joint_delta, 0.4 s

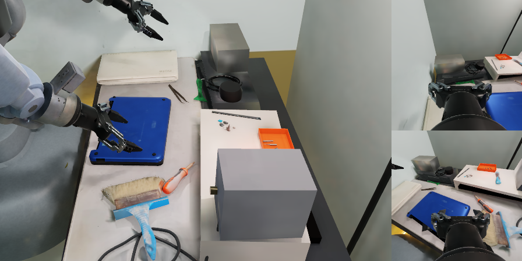R joints 1 37 -107 109 79 27 37, 337 -156 80, 62 35 -70, 39 -92 -11, 96. L joints 88 -81 -30 -116 -5 31 5, 422 204 167, 80 -13 -58, -16 -99 0, 103. Camera 434 -839 656, 5 77 -64, 100 -7 0

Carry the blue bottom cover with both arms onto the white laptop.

R433499527496448527528507
